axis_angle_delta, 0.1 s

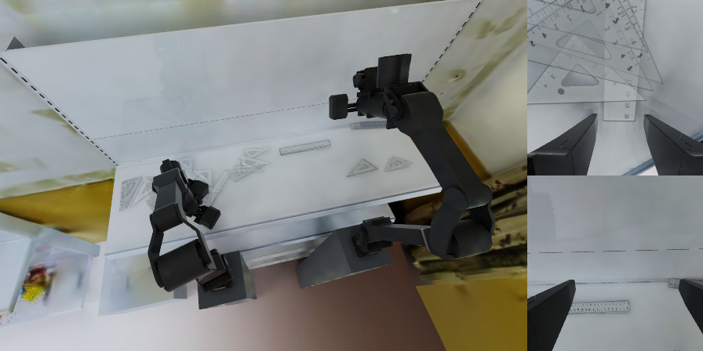R 362 -239 279, 77 -1 -63, -2 -100 0, 86. L 205 289 19, -2 -1 -100, -61 -79 2, 37. Camera -85 118 754, 47 -10 -87, -21 -98 0

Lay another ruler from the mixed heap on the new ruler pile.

right position: 0.0 0.0 0.0; rotation: -0.37 -0.88 0.30 0.1
left position: 0.0 0.0 -0.5; rotation: 0.30 0.40 -0.86 0.3; gripper: 3.8
